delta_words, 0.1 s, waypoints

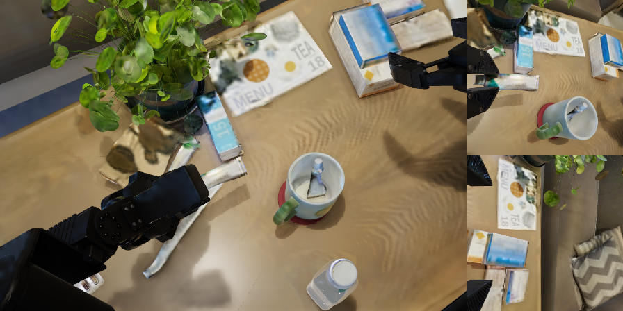R 267 660 454, -39 64 66, 86 0 51, 108. L -67 745 253, 40 76 50, 46 31 -83, 19. Camera 882, 0 92 38, 100 0 0

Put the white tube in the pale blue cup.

R right 0 ccw 1 close 1 L right 23 up 21 near 7 tipaway 2 cw 7 tipleft 7 close 12
